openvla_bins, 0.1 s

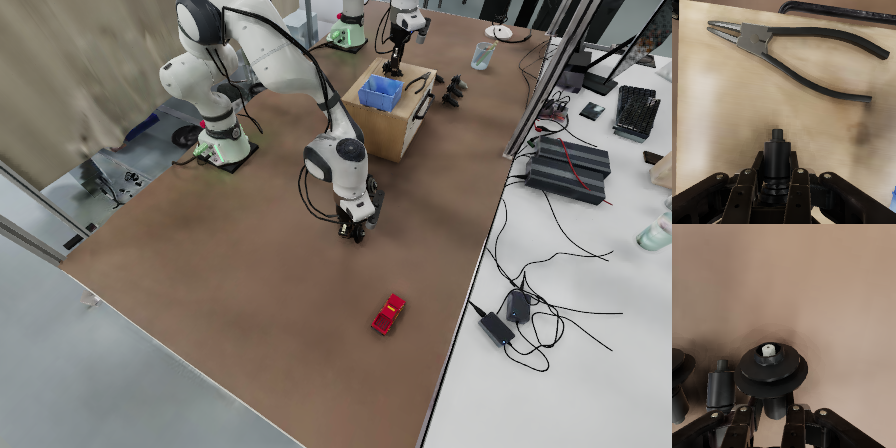R 39 26 991, 2 58 82, -29 79 -55, 26. L 229 -592 1176, 2 57 82, -31 78 -54, 27. Camera 858, -2 -57 -82

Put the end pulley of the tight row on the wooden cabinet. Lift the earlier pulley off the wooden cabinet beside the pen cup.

128 127 126 128 128 128 1 127 127 128 128 128 129 1
